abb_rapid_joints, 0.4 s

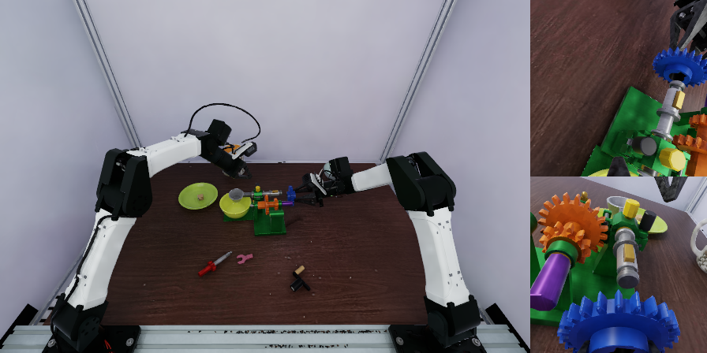R joints 17 132 84 3 -67 -60, 440 -115 75, 1 96 -29, 96 7 27, 36. L joints -27 136 124 -45 33 16, 477 58 138, 16 -69 -71, -82 -49 29, 0. Camera -171 6 665, 77 -1 -63, 0 -100 1
T_ROB_R: MoveAbsJ [16.8,132.5,83.5,3.0,-66.9,-60.4], vmax, fine, tool0;
T_ROB_R: g_MoveTo 35.6;
T_ROB_L: MoveAbsJ [-27.2,136.3,124.1,-45.1,33.0,16.3], vmax, fine, tool0;
T_ROB_L: g_MoveTo 0.0;

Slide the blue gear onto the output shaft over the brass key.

T_ROB_R: MoveAbsJ [16.8,132.4,84.8,5.0,-68.5,-59.8], vmax, fine, tool0;
T_ROB_R: g_MoveTo 24.5;
T_ROB_L: MoveAbsJ [-27.5,136.2,123.9,-44.9,32.9,16.2], vmax, fine, tool0;
